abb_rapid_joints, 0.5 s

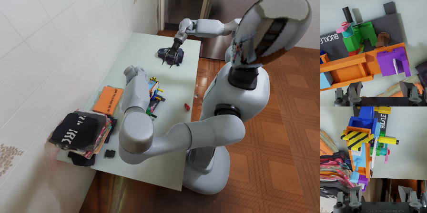R joints -5 3 -32 101 -129 3 70, 409 -261 333, 16 79 -59, -99 9 -15, 58. L joints -49 -51 89 -106 23 -38 48, 507 67 275, 28 -18 -94, 40 91 -6, 63. Camera 134 540 1041, 21 -53 -82, -93 -38 0
T_ROB_R: MoveAbsJ [-5.5,2.8,-32.3,101.4,-129.0,2.6,70.3], vmax, fine, tool0;
T_ROB_R: g_MoveTo 58.0;
T_ROB_L: MoveAbsJ [-49.2,-51.4,88.9,-105.5,23.3,-37.9,47.8], vmax, fine, tool0;
T_ROB_L: g_MoveTo 62.5;

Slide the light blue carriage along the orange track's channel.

T_ROB_R: g_MoveTo 59.1;
T_ROB_L: MoveAbsJ [-49.4,-52.2,85.8,-104.9,42.1,-45.6,26.7], vmax, fine, tool0;
T_ROB_L: g_MoveTo 62.3;
